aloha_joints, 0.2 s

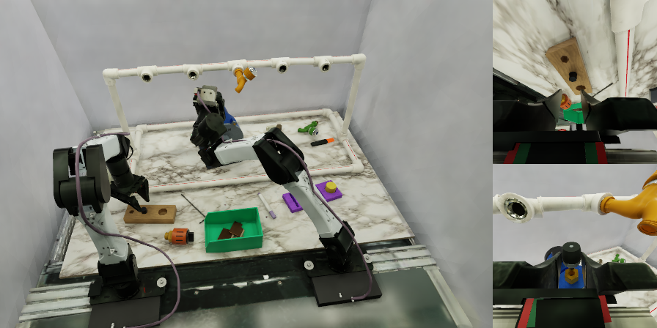R joints 48 135 102 73 61 -35, 497 10 301, 90 -31 30, -32 -95 -1, 37. L joints 2 95 64 -61 1 -60, 262 287 80, -2 -1 -100, 88 -47 -1, 39. Camera -425 22 886, 71 -9 -70, -12 -99 0
[0.037, 1.650, 1.124, -1.068, 0.015, -1.039, 0.46, 0.830, 2.360, 1.775, 1.271, 1.064, -0.611, 0.43]

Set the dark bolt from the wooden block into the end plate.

[0.033, 1.675, 1.104, -1.009, 0.015, -0.912, 0.46, 0.836, 2.365, 1.741, 1.323, 1.055, -0.620, 0.00]
